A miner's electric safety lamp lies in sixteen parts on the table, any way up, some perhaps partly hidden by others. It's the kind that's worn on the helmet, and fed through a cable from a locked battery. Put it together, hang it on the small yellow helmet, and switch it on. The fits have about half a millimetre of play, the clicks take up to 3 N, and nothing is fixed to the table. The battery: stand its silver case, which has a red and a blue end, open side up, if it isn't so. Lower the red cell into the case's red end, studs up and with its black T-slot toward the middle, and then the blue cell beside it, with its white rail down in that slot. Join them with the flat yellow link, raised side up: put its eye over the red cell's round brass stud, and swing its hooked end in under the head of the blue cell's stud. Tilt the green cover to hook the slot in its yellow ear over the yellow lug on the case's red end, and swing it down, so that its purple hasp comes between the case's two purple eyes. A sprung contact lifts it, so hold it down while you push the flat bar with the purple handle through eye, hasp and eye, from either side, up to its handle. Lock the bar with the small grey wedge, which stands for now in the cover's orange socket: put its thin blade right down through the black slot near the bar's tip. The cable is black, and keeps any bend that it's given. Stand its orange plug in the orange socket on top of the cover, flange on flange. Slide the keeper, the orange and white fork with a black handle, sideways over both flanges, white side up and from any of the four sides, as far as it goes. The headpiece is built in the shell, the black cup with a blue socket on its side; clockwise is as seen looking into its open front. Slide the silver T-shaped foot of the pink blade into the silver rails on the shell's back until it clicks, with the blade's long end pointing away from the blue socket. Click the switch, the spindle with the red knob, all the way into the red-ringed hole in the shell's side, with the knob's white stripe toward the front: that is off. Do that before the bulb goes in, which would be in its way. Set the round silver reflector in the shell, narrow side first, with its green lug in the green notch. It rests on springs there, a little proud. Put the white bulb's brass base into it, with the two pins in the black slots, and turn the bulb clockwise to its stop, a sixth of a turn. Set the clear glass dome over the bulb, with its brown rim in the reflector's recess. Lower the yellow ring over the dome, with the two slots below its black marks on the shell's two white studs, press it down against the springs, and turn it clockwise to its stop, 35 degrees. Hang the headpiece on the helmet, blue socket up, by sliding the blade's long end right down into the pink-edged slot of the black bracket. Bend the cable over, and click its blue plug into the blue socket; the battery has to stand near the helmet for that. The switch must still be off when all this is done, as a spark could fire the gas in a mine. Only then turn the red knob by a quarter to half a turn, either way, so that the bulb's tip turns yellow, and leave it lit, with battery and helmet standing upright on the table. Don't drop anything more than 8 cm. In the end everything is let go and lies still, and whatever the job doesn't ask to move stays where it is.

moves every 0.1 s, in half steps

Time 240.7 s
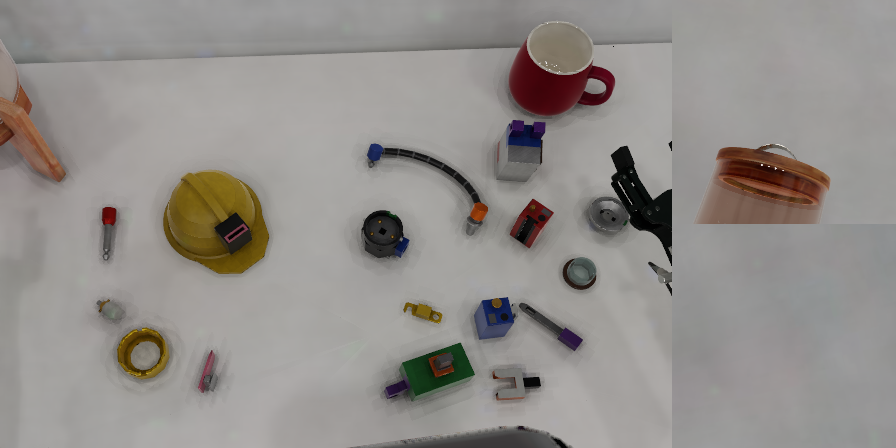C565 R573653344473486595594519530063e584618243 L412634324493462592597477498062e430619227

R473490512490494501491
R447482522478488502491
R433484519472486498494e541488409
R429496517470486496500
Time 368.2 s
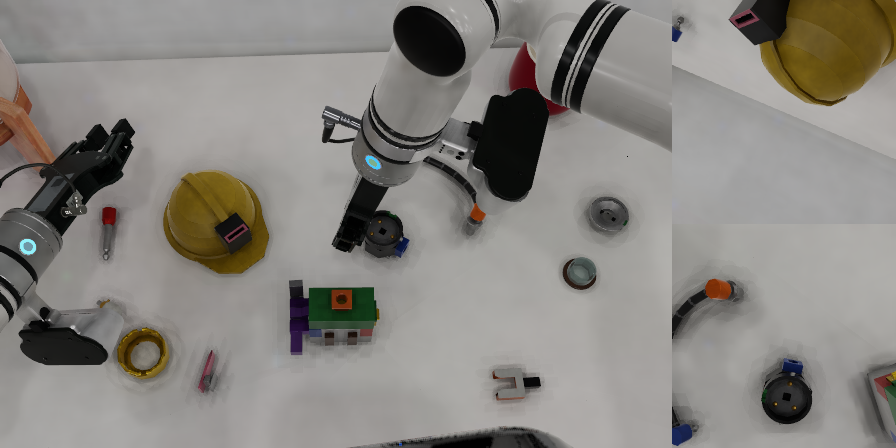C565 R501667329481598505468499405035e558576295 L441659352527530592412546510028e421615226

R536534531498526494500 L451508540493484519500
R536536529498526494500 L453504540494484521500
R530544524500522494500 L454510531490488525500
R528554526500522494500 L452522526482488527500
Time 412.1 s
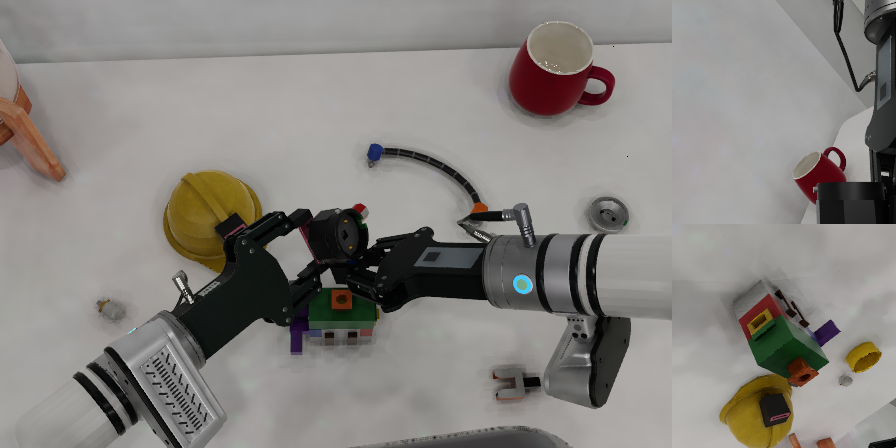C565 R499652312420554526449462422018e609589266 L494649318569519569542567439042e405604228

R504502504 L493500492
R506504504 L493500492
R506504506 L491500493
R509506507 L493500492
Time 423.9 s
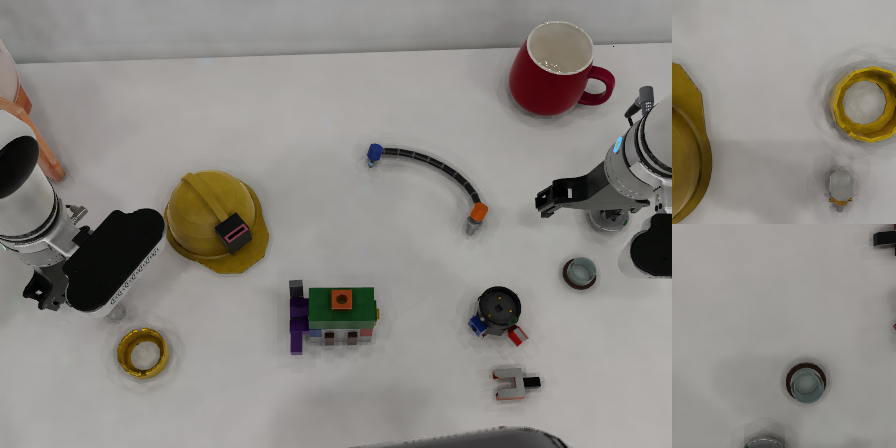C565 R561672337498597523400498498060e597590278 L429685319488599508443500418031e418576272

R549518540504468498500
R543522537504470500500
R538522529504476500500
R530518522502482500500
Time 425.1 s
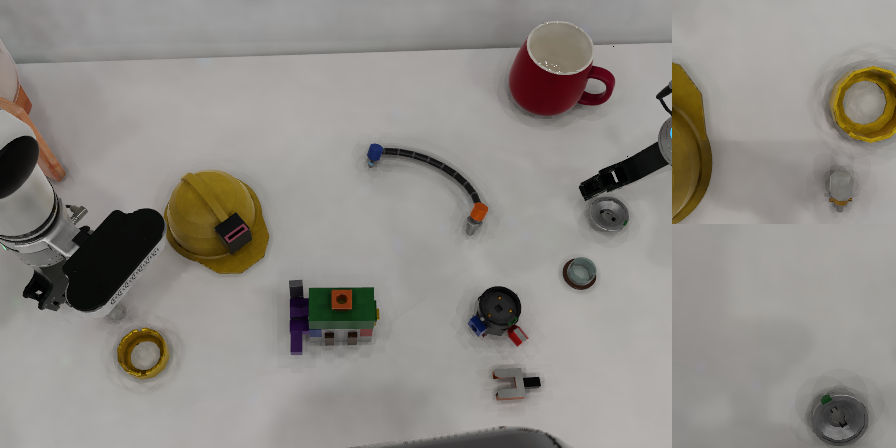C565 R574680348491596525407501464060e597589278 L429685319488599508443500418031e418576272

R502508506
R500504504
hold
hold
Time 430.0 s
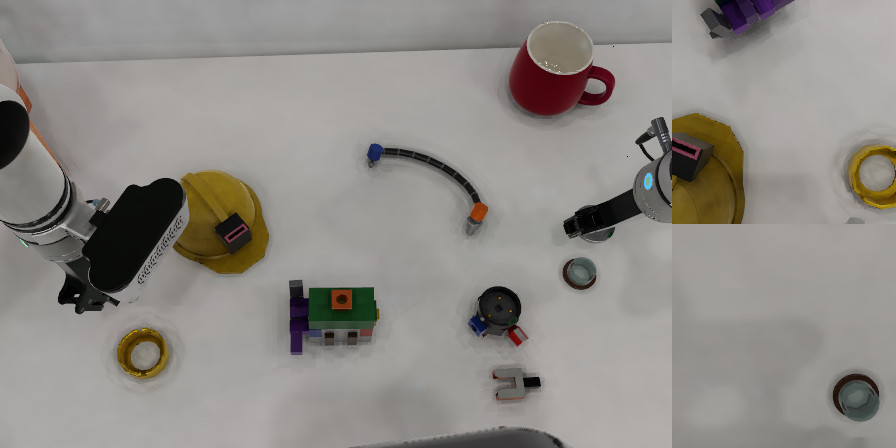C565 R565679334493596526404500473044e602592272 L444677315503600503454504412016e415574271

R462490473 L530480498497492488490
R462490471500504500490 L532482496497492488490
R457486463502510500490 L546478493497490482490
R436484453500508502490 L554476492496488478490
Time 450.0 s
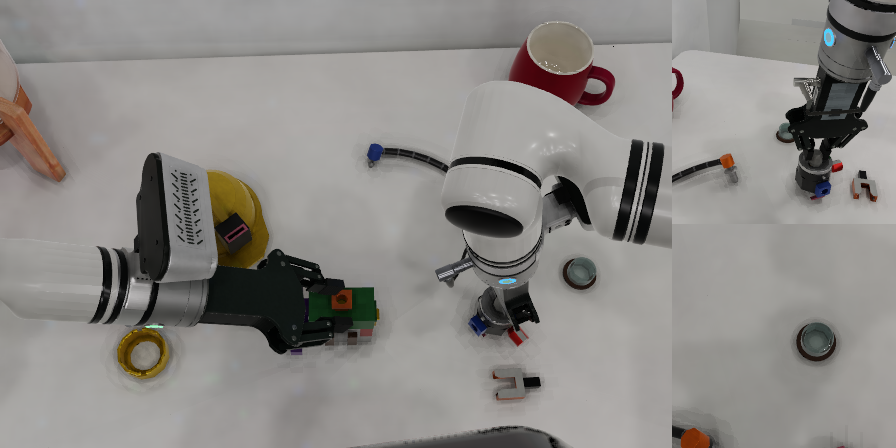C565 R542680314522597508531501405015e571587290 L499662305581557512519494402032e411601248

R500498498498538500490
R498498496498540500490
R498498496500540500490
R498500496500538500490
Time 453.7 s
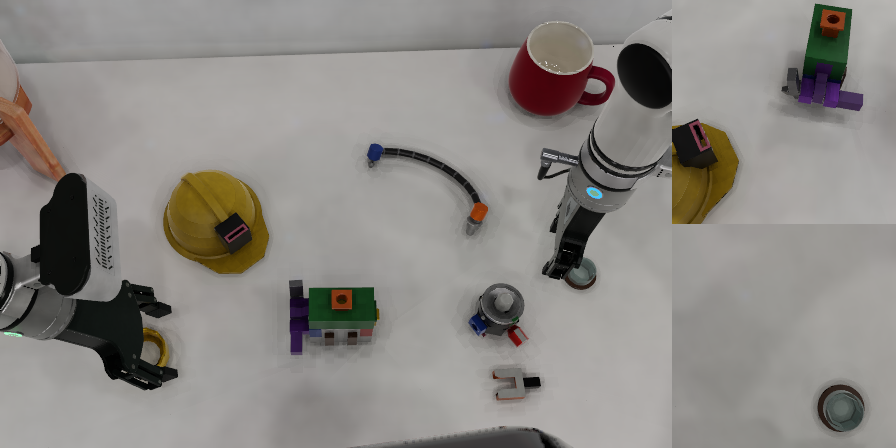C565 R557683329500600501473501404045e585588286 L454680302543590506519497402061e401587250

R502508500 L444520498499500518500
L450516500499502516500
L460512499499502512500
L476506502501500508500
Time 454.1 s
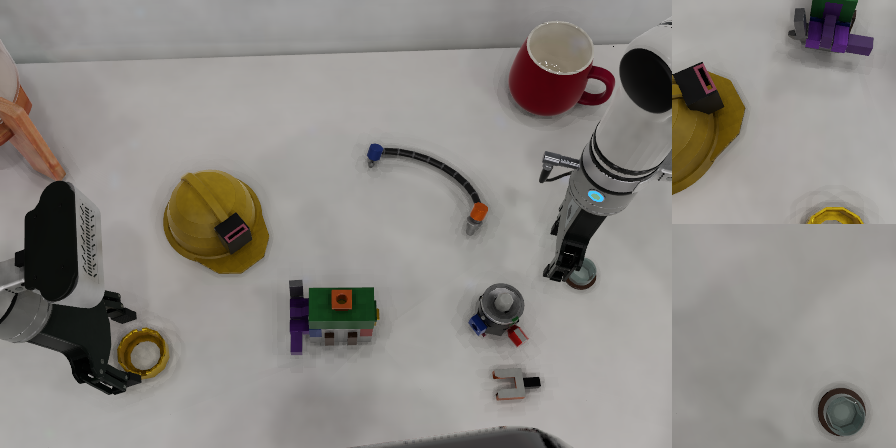C565 R557684329500600501473501404045e585589286 L445683301534594505519498402061e401586251

L480506499500500506500
L482506499498500506500
L480508499498500506500
L482506501500500506500
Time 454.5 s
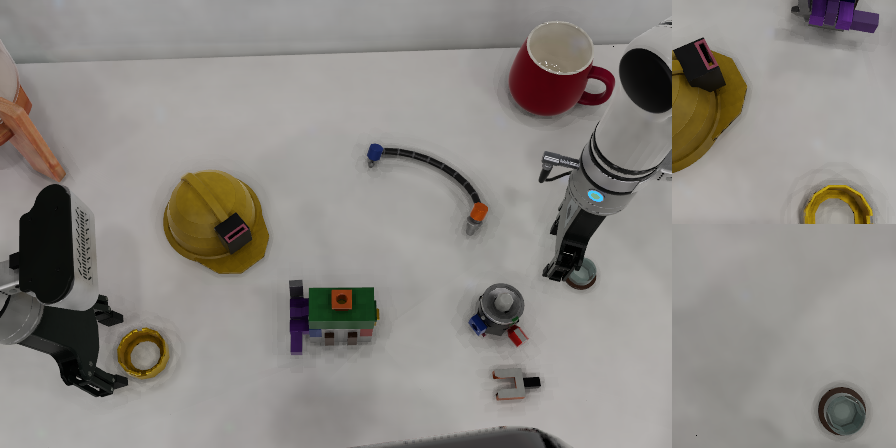C565 R557684329500600501473501404045e585589286 L442684301530595504519498402061e401585251

L484506499500502506500
L484504499
L486504501498500504500
L486504501
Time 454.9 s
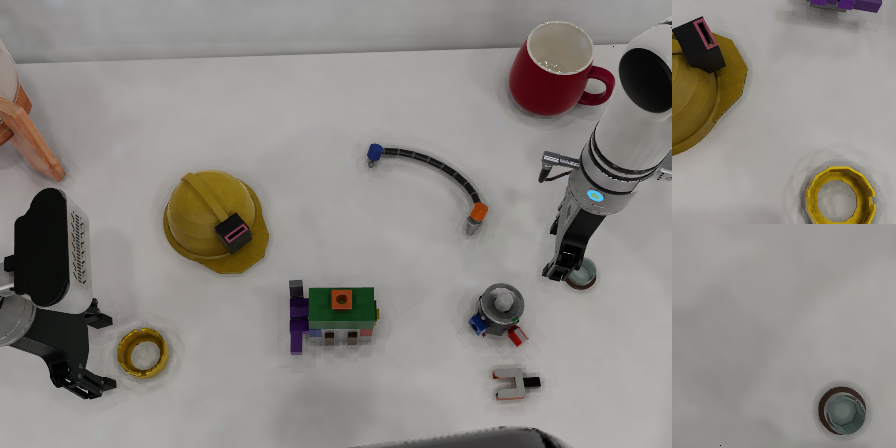C565 R557684329500600501473501404045e585589286 L439685301527596504519499402061e401585251

L494500502
hold
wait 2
R506502498 L506502502
R512504497 L512504503
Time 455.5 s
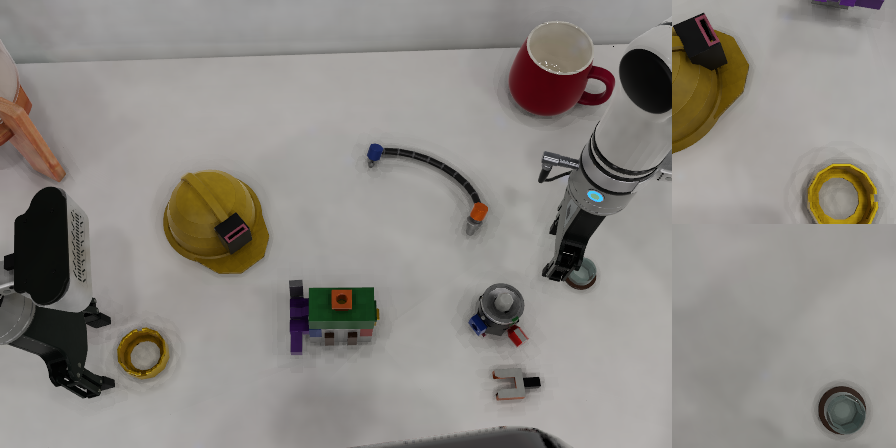C565 R557684329500600501473501404045e585589286 L439686301527596504519498402061e401585251

R514504497 L512504503
R514504497 L512502503
R514504495 L512504503
R514504495 L514504503
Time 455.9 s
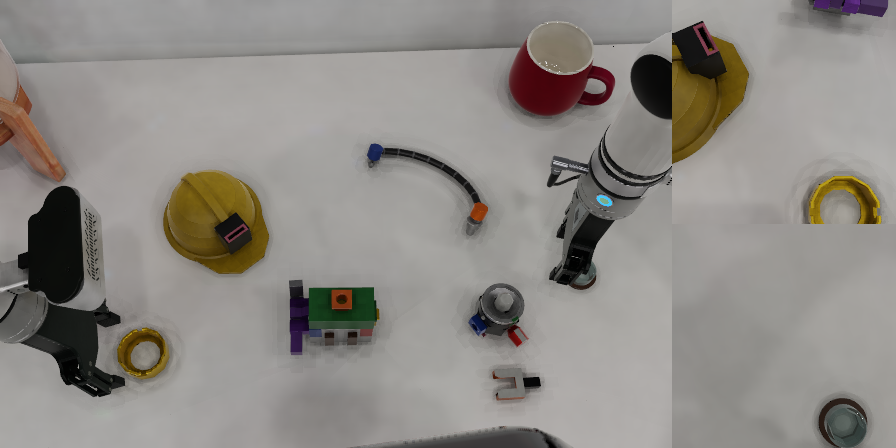C565 R559685328500600501473501404045e587589285 L441686301527596503519498402061e402585252

R516504497 L514504503
R516504497 L514504503
R516502495 L512502501
R514504495 L512504501
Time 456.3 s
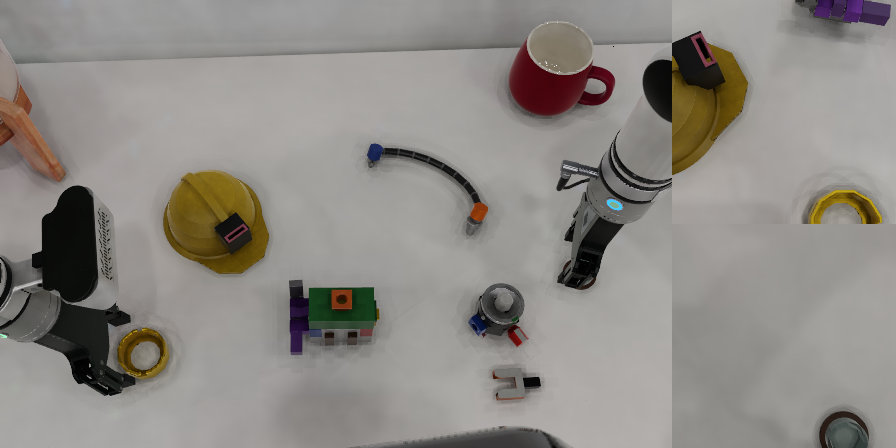C565 R561686328500600501473501404045e588589284 L443687302527596504519498402061e403586253

R516504497 L514506503
R514504497 L514504503
R514504497 L510506503
R514506495 L510510501
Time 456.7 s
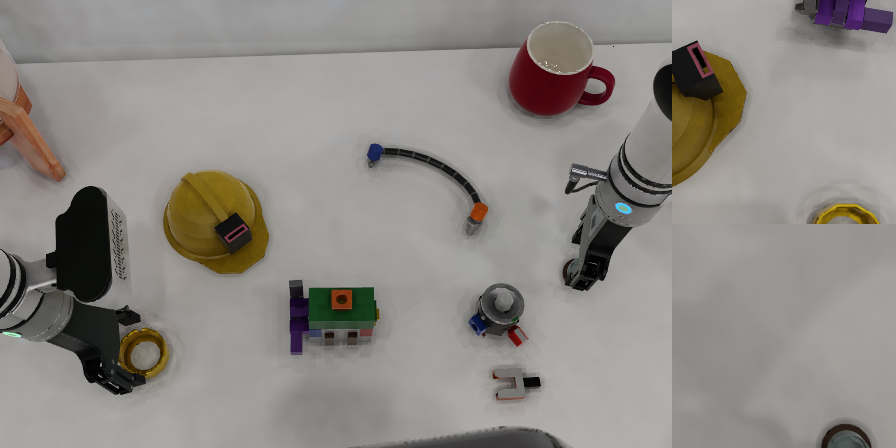C565 R563686327500600501473501404045e589590283 L446688302527596504519498402061e404587254

R512506495 L510510501
R512508495 L508510501
R510510497 L506512502
R512510497 L504512502
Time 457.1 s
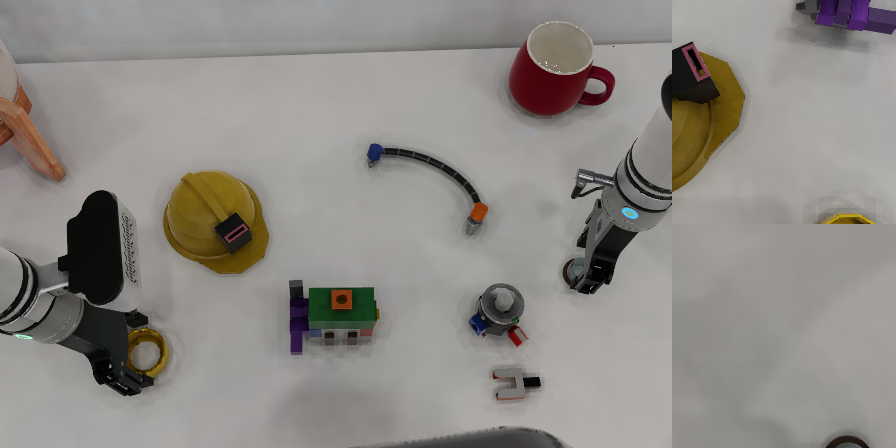C565 R565688327500600501473501404045e590590282 L447690302527596503519498402061e406588255

R508512497 L504512502
R504514496 L504514502
R502512496 L504512500
R502514498 L504506500
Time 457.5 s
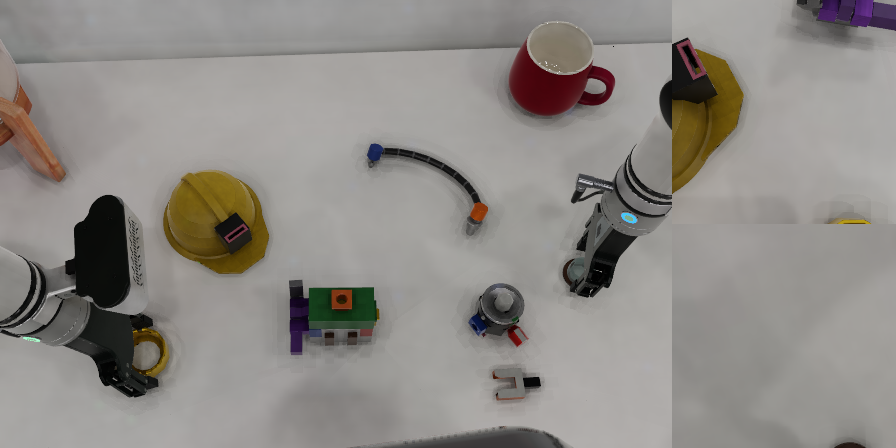C565 R566690327500600501473501404045e590591282 L448692303527596503519498402061e407590255

R504516498
R502512498
R502506498
R502502498
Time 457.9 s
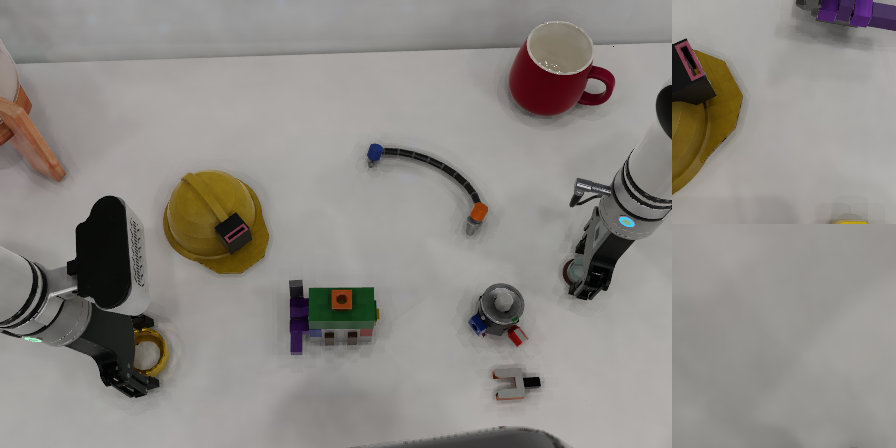C565 R566692327500600501473501404045e589592282 L448692303527596504519498402061e407590255

R502502498498500500471 L500502500500500502477
R502502498498500500471 L500500500500500502477
R500500498500500500481 L502500500502502500485
R498500498500500500488 L500500500500500500489
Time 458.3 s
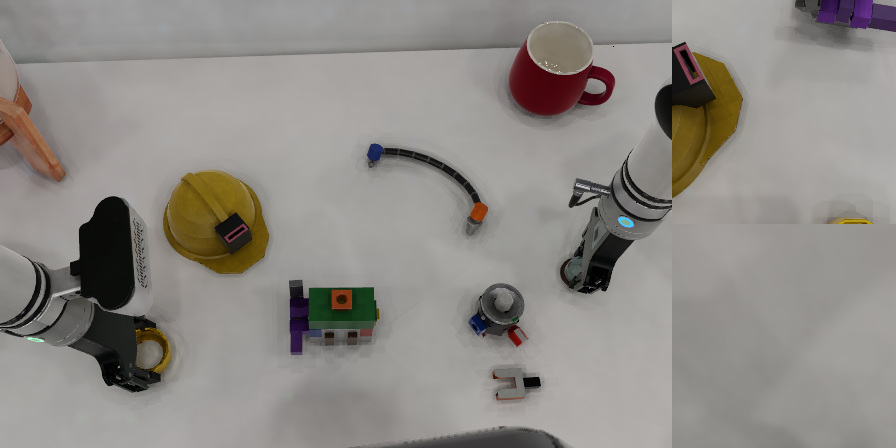C565 R565692326500600501473501404029e589592282 L448693303526596504518499402050e407590255

R504500500500500500488 L496500500500500500489
R504500500500500500488 L498500500500500500489
hold
hold
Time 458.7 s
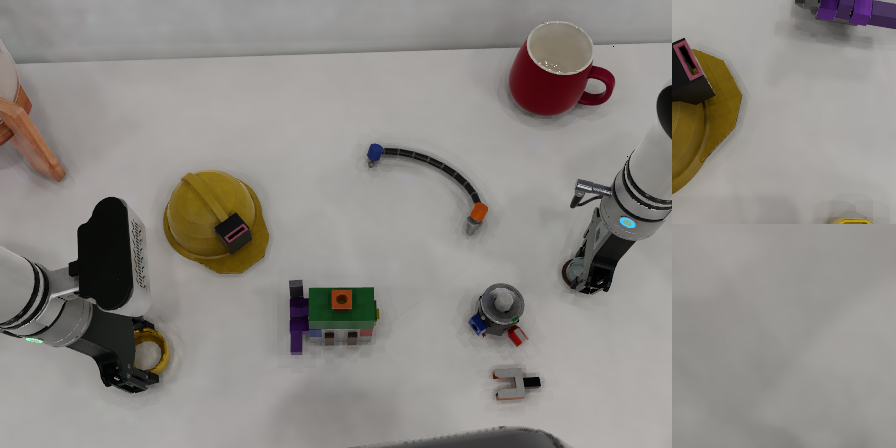C565 R566692326500600501473501404029e589591282 L448693303526596504519499402050e407589255

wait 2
R500474500 L500472500
R498446498 L502444500
R483436493500486500490 L526444500497498488490
R469440484500472500490 L552454496494496476490
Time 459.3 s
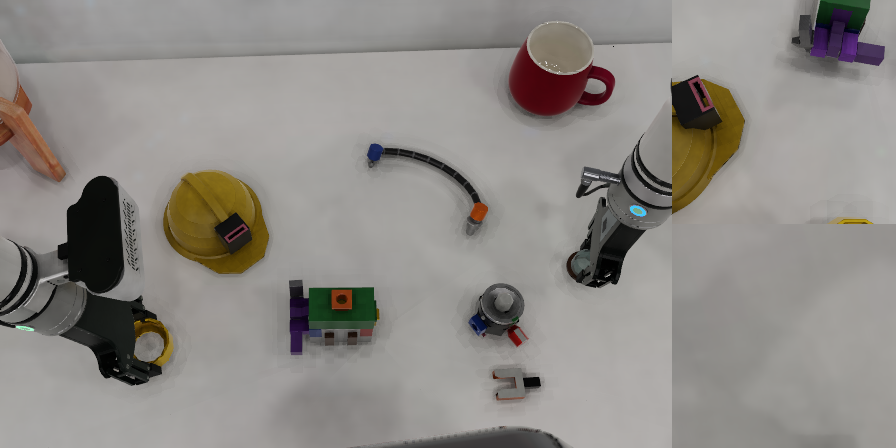C565 R564683325500600500479500402029e592588282 L452683302532595503520496402050e404586255

R454452479500466500490 L568470491492492471490
R454464477500464500490 L569484487492492469490
R467478484500476500490 L549494488492494477490
R467478484500476500490 L547490486492492475490
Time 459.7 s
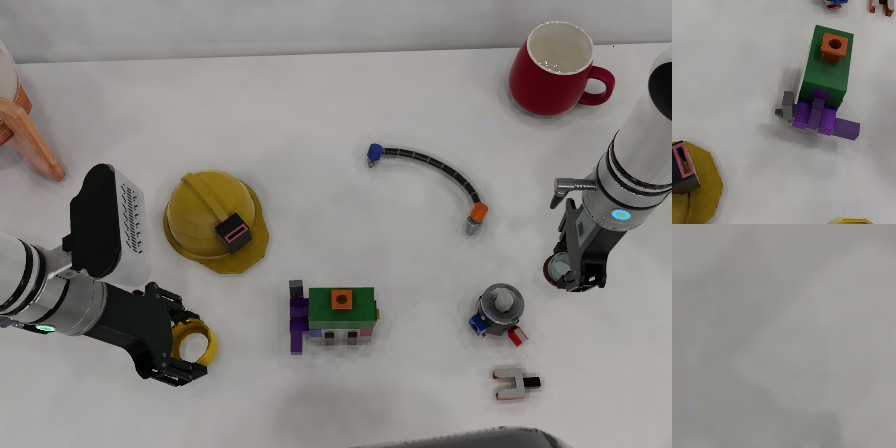C565 R556676321499600500500500400029e592585284 L464679301550587501523488403050e406590253

R458472477500466500490 L561480487491492467490
R446468474500460500490 L567478483489490463490
R448468474500462500490 L565474485491488463490
R446480476500462500490 L559470486493488462490
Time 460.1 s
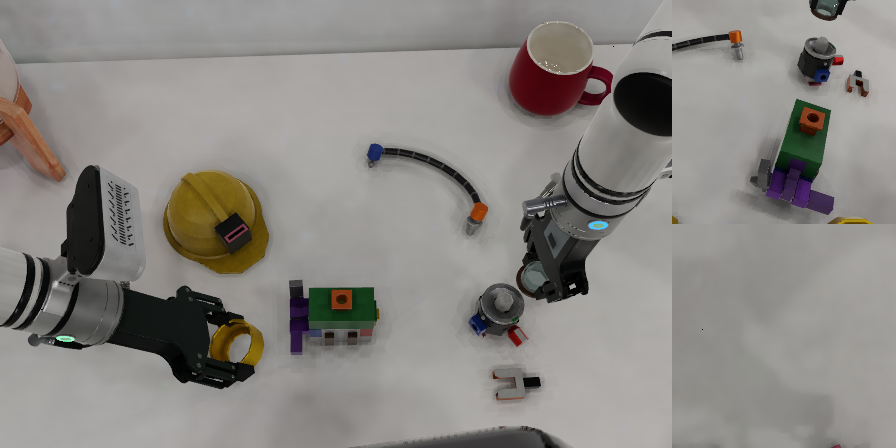C565 R546670316499600500526500404029e590584286 L477674299570571501525477406050e408596250

R448492476500464500490 L555468486493488462490
R467516484500478500490 L549466488493488462490
R487536493500492500490 L545464489493488462490
R498528498 L527480492496492476490
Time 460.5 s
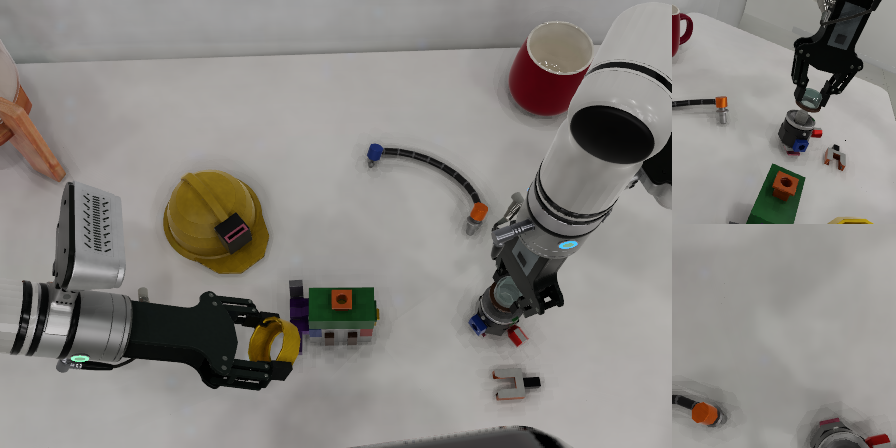C565 R541673313499600500539500408029e586585287 L486667297585552505525468409050e410602245

R500512498 L523480492499494480490
L524474496498492478490
L522474496496492476490
L514486497499494486490
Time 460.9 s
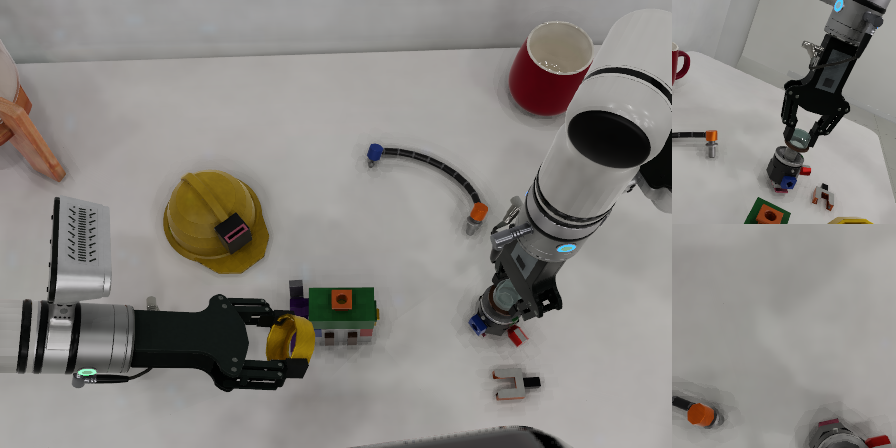C565 R541674313499600500539500408029e586585287 L489662297591540509525464410050e413605242

L512488497499496488490e513516485
L512486497499496488490
L514488495497496488490
L512488495499496488490
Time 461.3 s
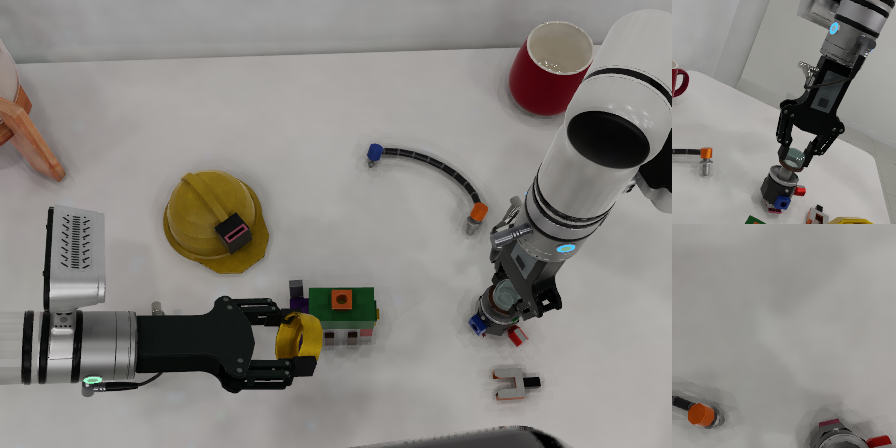C565 R541674313499600500539500408029e586586287 L491660297594532512524462411050e415608240

L512488497499496488490
L512488497499496490490
L510490499499496492490
L506494498
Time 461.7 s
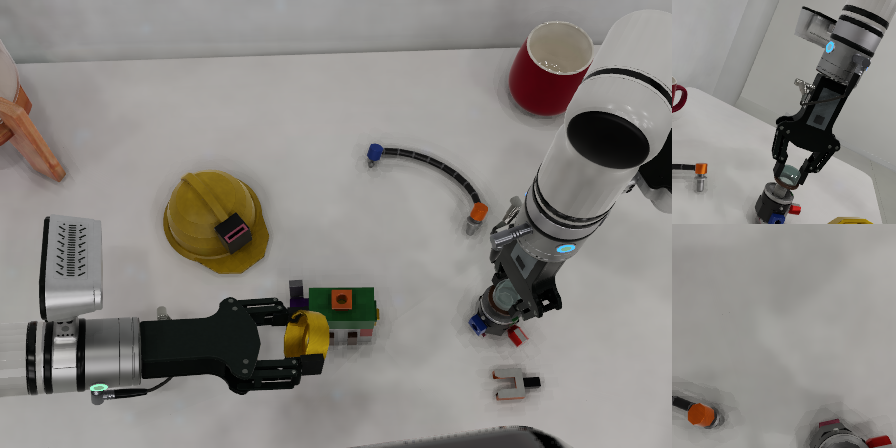C565 R541674313499600500539500408029e586586287 L493658296595527514524460412050e416609239

hold
hold
hold
hold
R498504500
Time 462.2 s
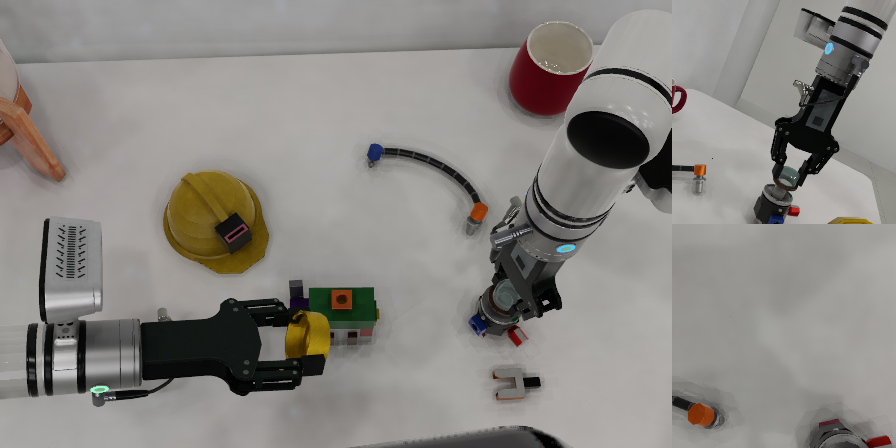C565 R541674313499600500539500408029e586586287 L493657296595526514524460412050e416610238

R498508500
R498510500
R500512500
R500514500
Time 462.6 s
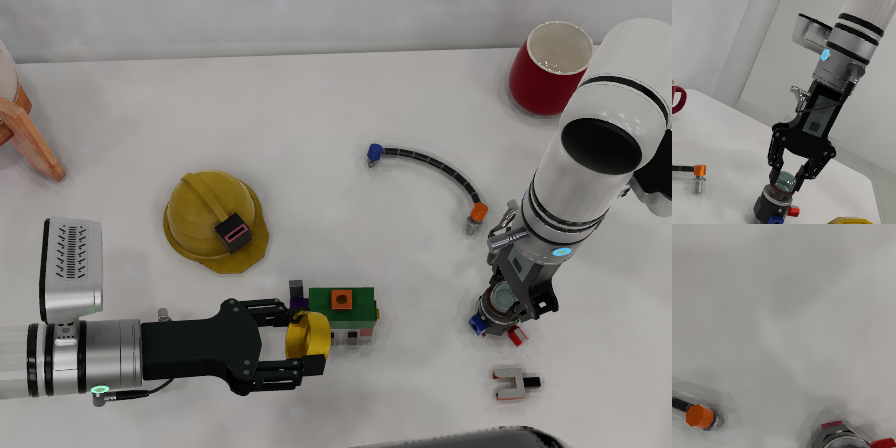C565 R541677313499600500539500408029e585587286 L493657296595526514524460412050e416610238

R500514500
R500508500
R500504498
hold
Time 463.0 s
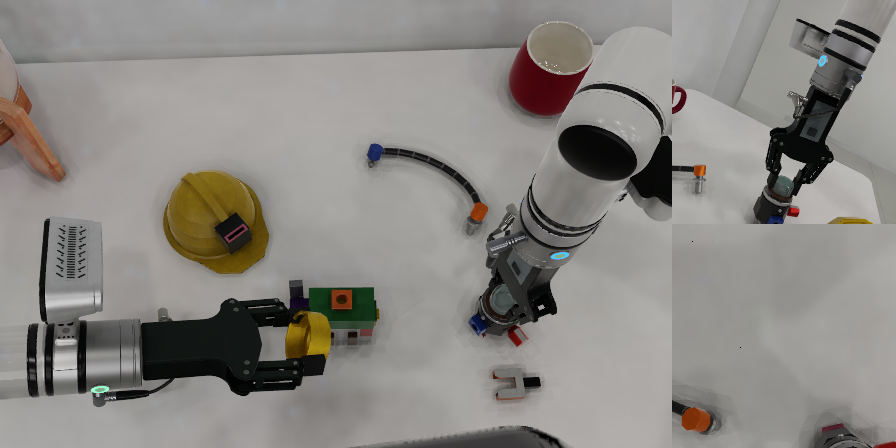C565 R541678313499600500539500408029e585587286 L493657296595526514524460412050e416610238

hold
R498502500
R498504500
R500504500
R502504500
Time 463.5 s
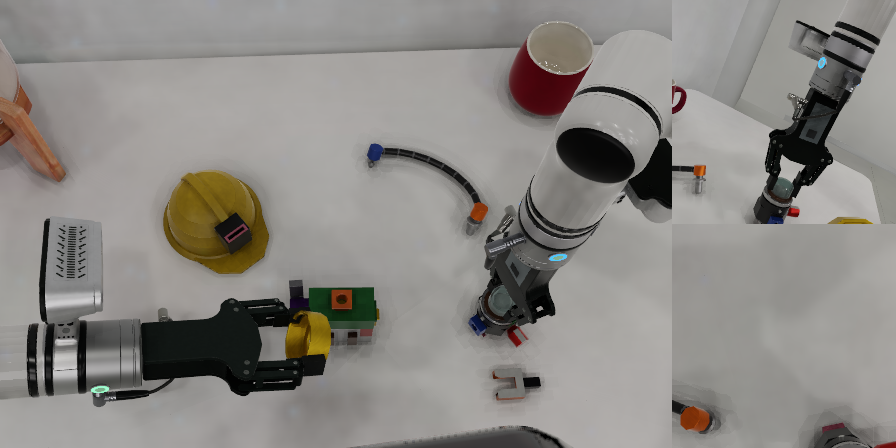C565 R540679313499600500539500408029e585588286 L493657296595526514524460412050e416610238

hold
hold
hold
hold
R500502500500500500516
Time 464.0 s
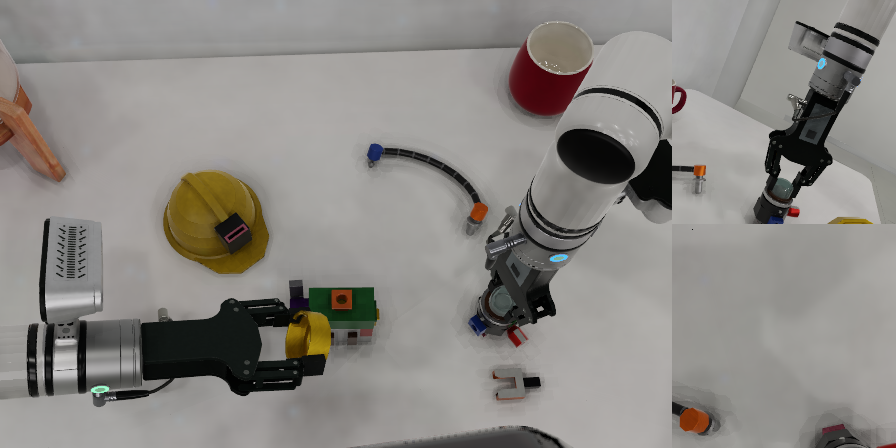C565 R541679313499600500539500408030e585588286 L493657296595526514524460412050e416610238

R500500500500500500516
R500500500500500500513
hold
hold
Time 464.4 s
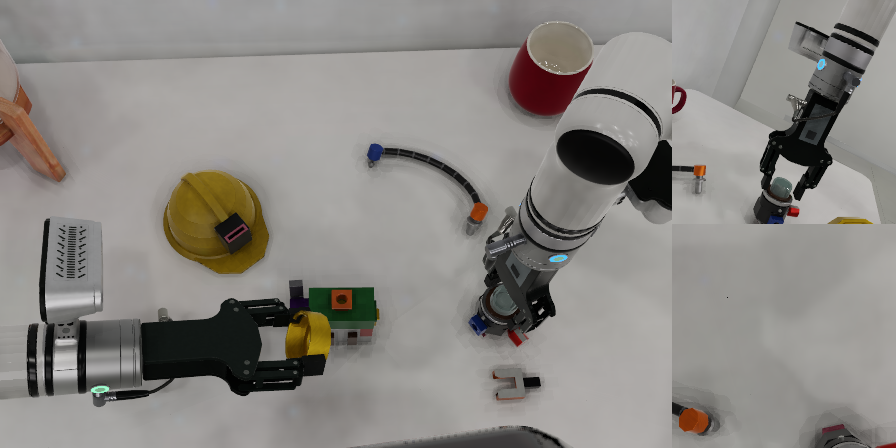C565 R541679313499600500539500408044e585588286 L493657296595526514524460412050e416610238

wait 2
R500474500 L506486500491494489490
R500448500 L514472499482488477490
R488434497503498512518 L516468499478486474490
R477438492502496522518 L516468499478488476490
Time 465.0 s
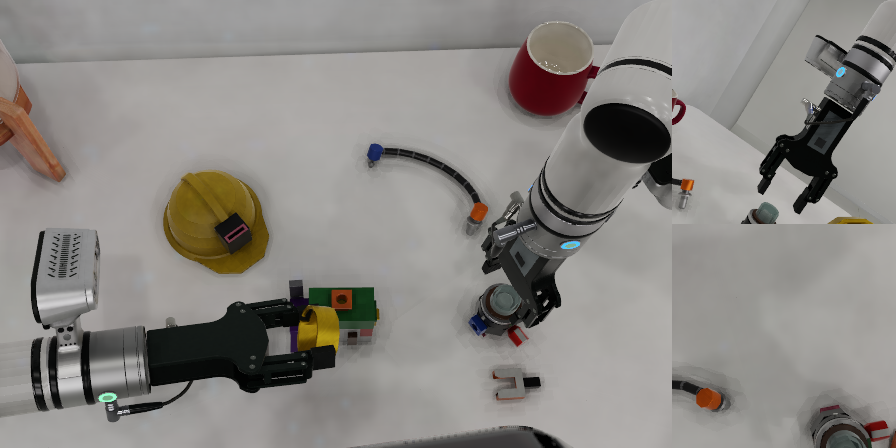C565 R538669312494600500540503408055e589584286 L496652296597514519524446420050e418612235

R473448484502496530511 L514468499478488476490
R467456482503496536500 L512466499478486474490
R466460476501496536500 L508466501478486472490
R468460478501498536500 L506466504480488473490
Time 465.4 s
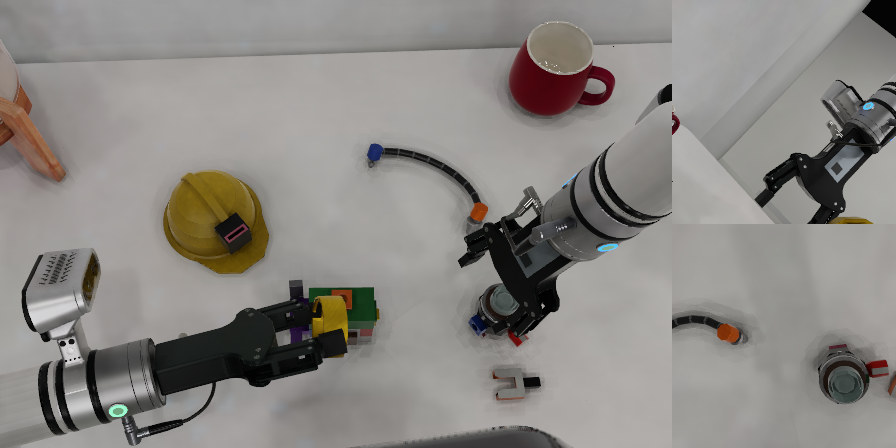C565 R531660308469595501541514410061e600585279 L498645296596499527519429432050e421615230

R464460479503496536500 L502468506480488473490
R466460478503498536500 L498466504480486471490
R464460477501498536500 L498466504480486471490
R464460479501496536500 L498466504480488473490
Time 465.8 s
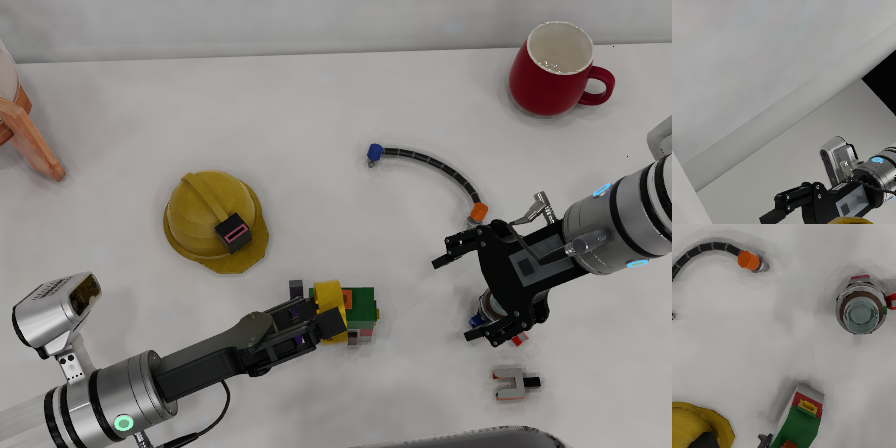C565 R523651304445584501540527412061e607588269 L498638297592485537509417445050e425617225

R462460479501496538500 L498480504489492485490
R462460477501498538500 L498496502
R462460477499498538500
R460458477499496538500
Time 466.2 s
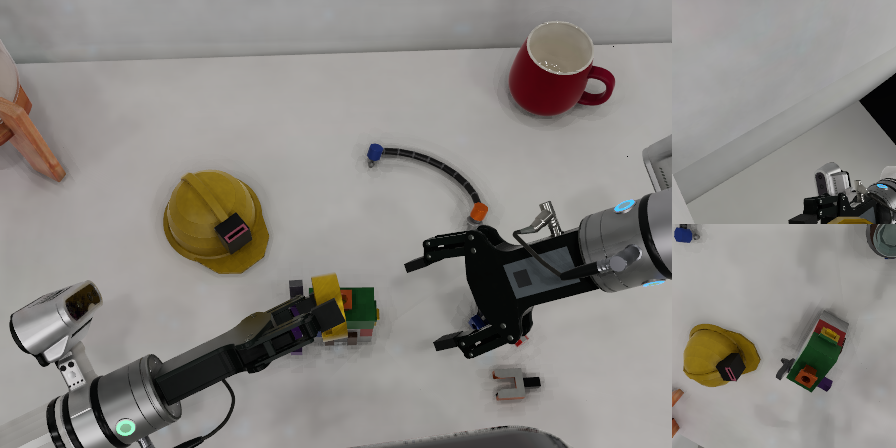C565 R515643300425566499535538415061e610594259 L498636297590483539507415448050e426618223

R460458479499498538500
R460458479501498538500
R475474488500500522500 Le488496505
R479478490497500520500 Le488494505
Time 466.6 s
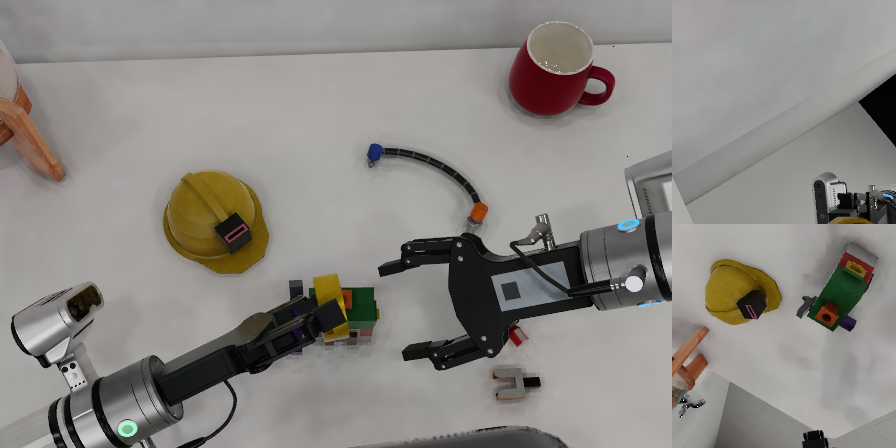C565 R509636296413549498528546416061e608600252 L498636297590482540507415448050e425618223

R477472490500498524500
R477474488498498522500
R485484493499500514500
R487486493499500512500
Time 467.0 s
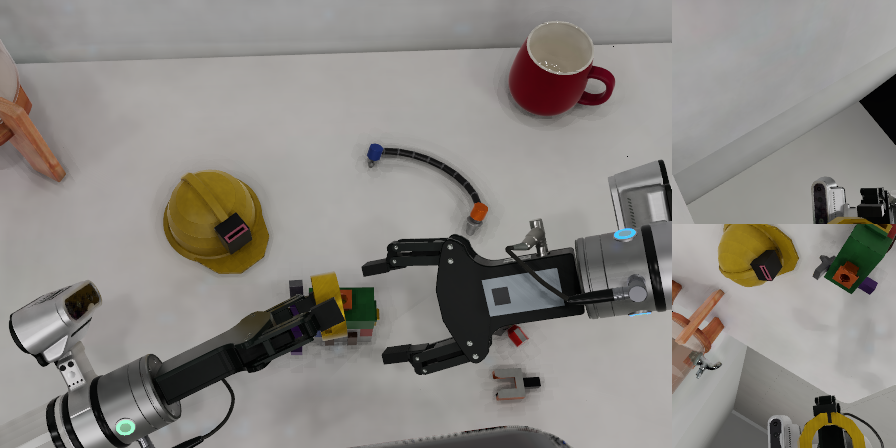C565 R505632294407538497523550416061e605604249 L498636297590483540507415448050e425617223

R487486493499498512500
R487486493499498512500
R490488495501500510500
R490488495501500510500
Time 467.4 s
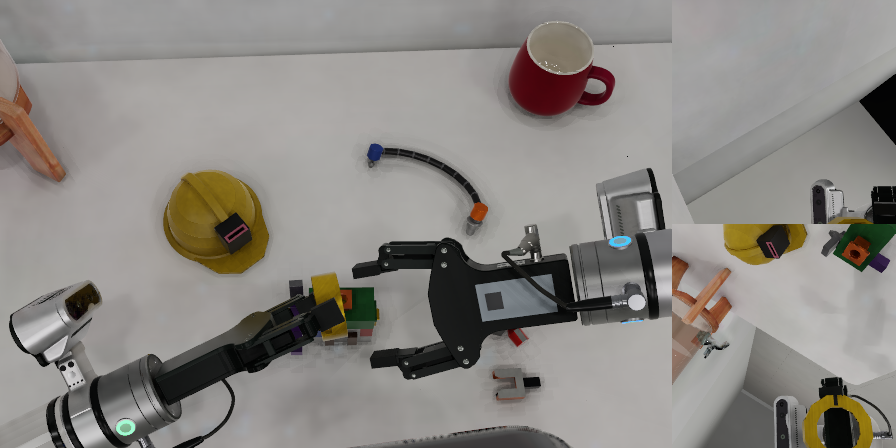C565 R503630293405531496520552417061e603606248 L498636297590483540507415448050e424617224

R490486495501498510500
R490486495499498510500 Le490494507
R494492498498500506500 Le490494507
hold
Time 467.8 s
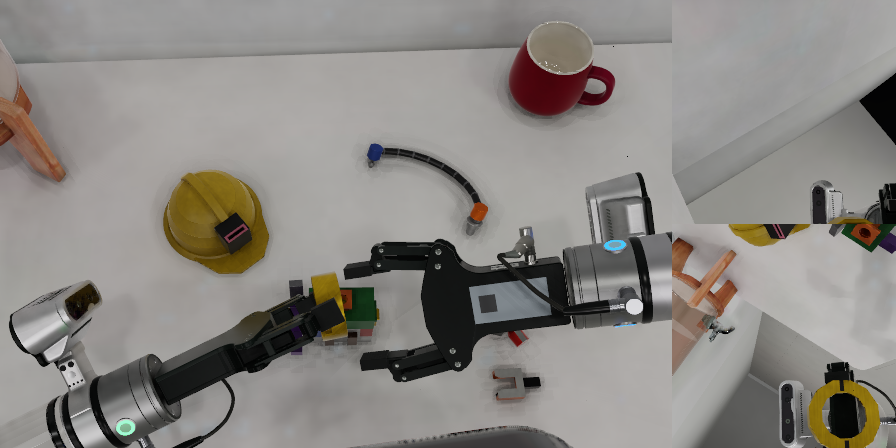C565 R501628292404526495518552417061e602608247 L498636298590483540507415447050e423617224

hold
hold
hold
hold
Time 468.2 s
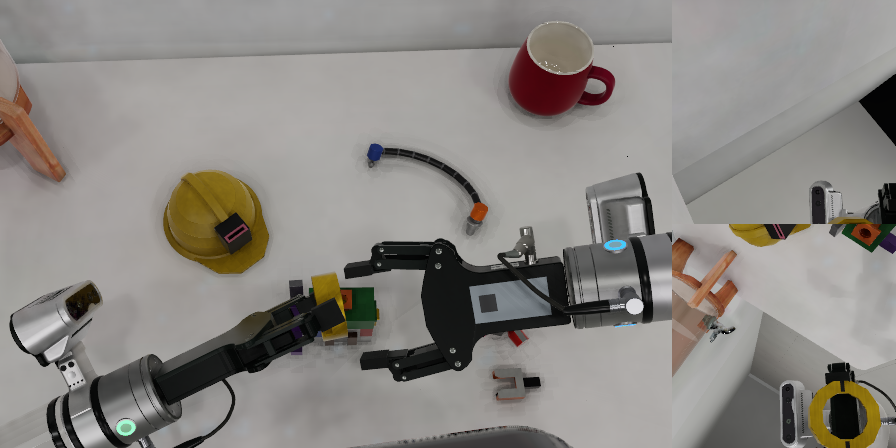C565 R501628292404526496518552417061e602608247 L498636297590483540507415448050e423617224

hold
hold
R503518514
R506536524
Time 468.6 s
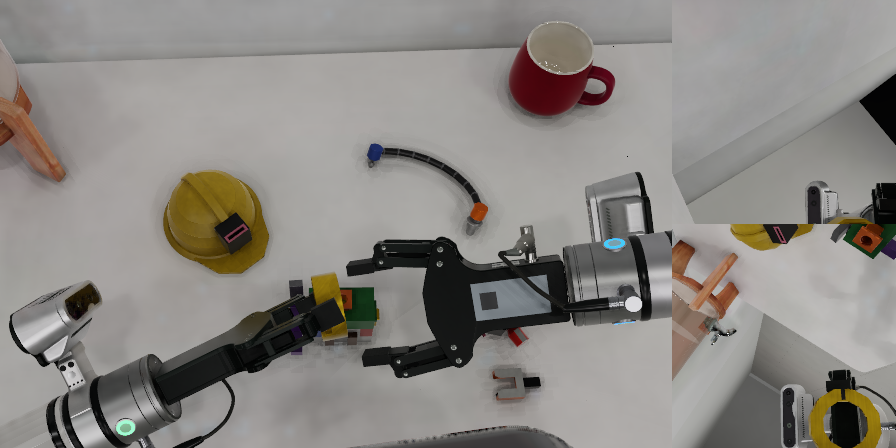C565 R502630294403526496518553417061e601608248 L498636297590483540507415448050e423617224

R501528520
R493520513
R487522513
R487524511
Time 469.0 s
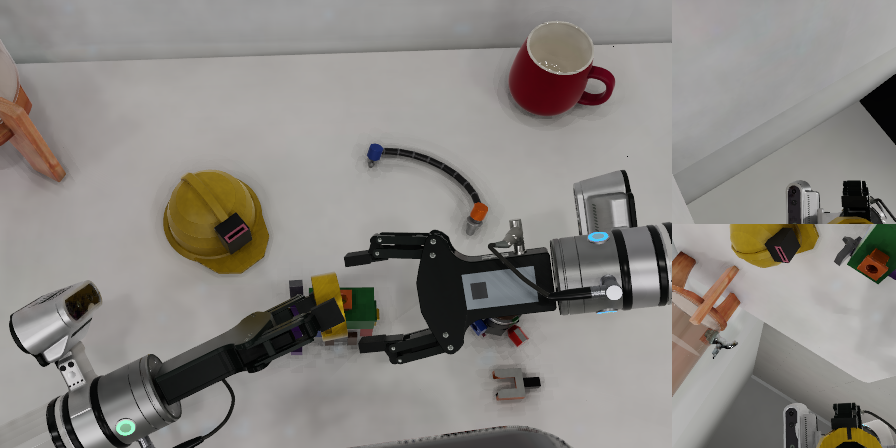C565 R501635297403526496517552417061e598610250 L498636297590483540507415448050e423617224

R484514503
R482508497
R482506497
R484504497
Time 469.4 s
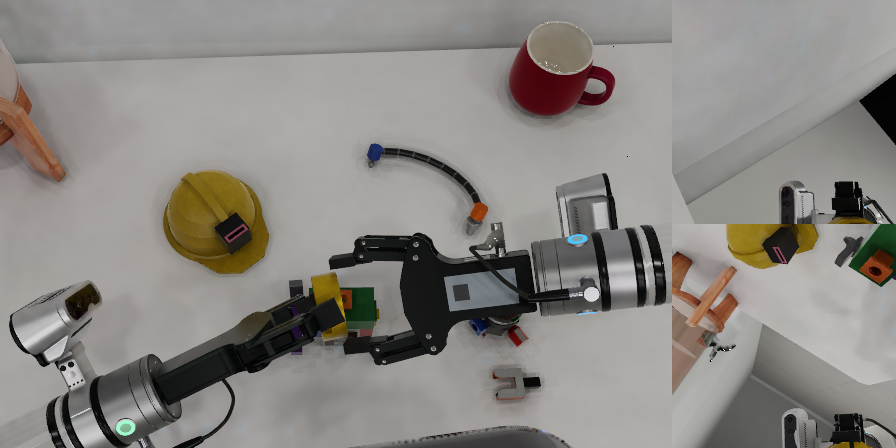C565 R498637298403526496517552417061e596611251 L498636297590483540507415448050e423617224

R484502499
R484504499
R486504497
R492502497
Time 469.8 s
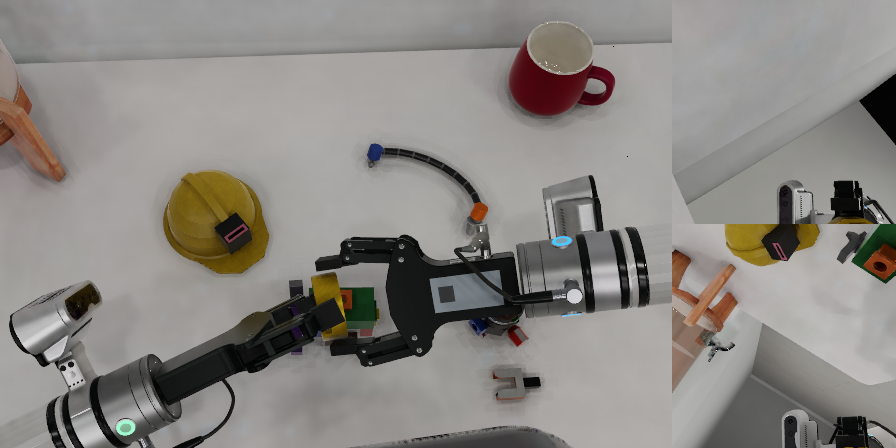C565 R496637297403526496517552417061e595611252 L498636297590483540507415448050e423617224

R496500498
R498502500500498500477
R498502500500498498477
R498500498500498500485
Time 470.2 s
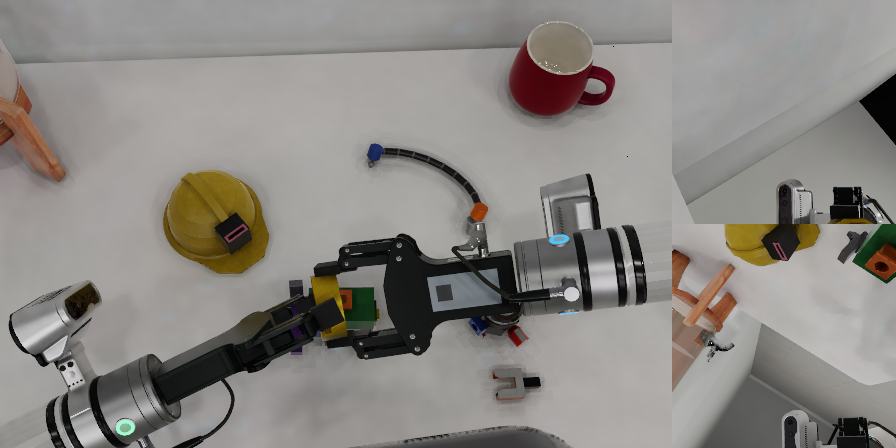C565 R495638298403526496518552417050e595611252 L498636298590483540507415448050e423617224

R498500498502498500489
R498500498500498500489
R498500498500498500489
hold
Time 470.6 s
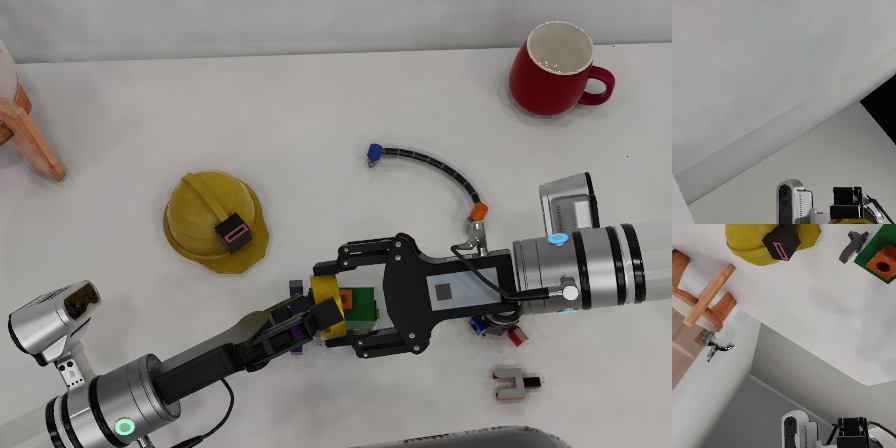C565 R495638298403526495518552417050e595611252 L498636298590483540507415448050e423617224

hold
hold
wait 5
L502498500500502500514
L502498500500502500513
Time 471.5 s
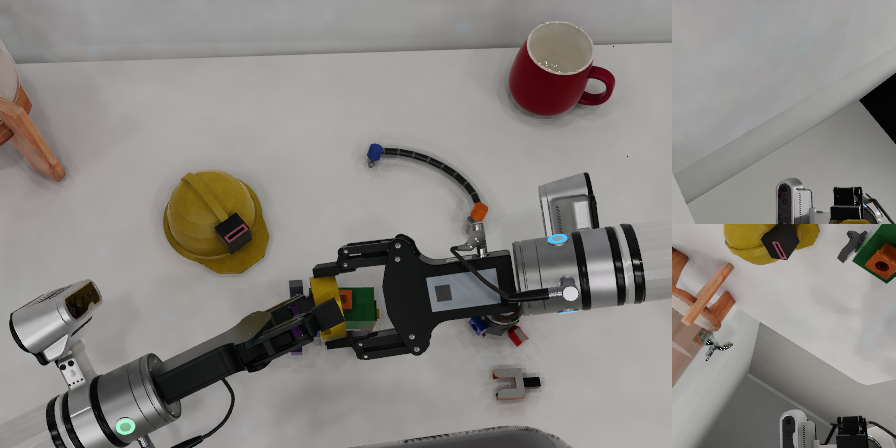C565 R495638297404526495519552417050e594611252 L498636298590483539507415447056e423617224

L500500500500500500510
hold
hold
hold
